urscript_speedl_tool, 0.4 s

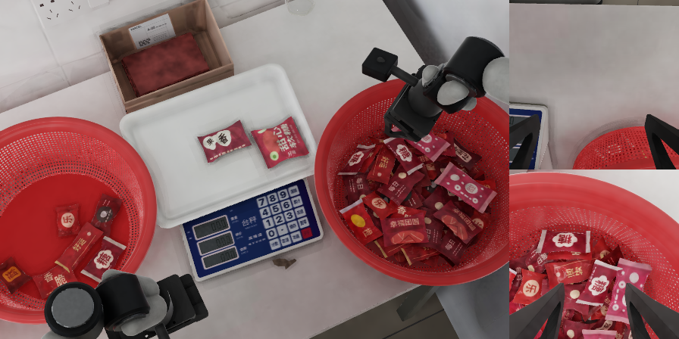R 235 1042 557, -26 96 12, 54 5 84, 50. L -140 1052 226, -2 100 1, -90 -2 -44, 89. Camera 1181, 0 91 41, 100 0 0

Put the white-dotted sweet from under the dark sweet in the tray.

speedl(in_tool([-0.145, 0.097, 0.049, -0.08, 0.01, 0.40]), a=5) # right
rq_move(110) # right
speedl(in_tool([0.000, 0.000, 0.000, 0.00, 0.00, 0.00]), a=5) # left
rq_move(3) # left
